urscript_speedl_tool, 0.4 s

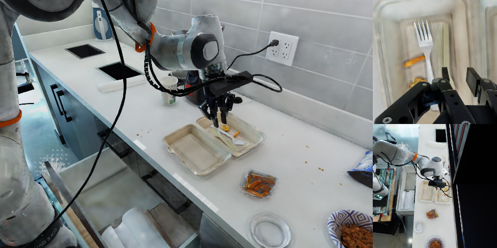R 117 486 689, 19 97 -12, -86 11 -50, 31. Camera 576, 0 58 81, 100 0 0

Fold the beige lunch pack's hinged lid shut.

speedl(in_tool([0.016, 0.124, -0.007, 0.24, 0.40, 0.08]), a=5)
rq_move(168)
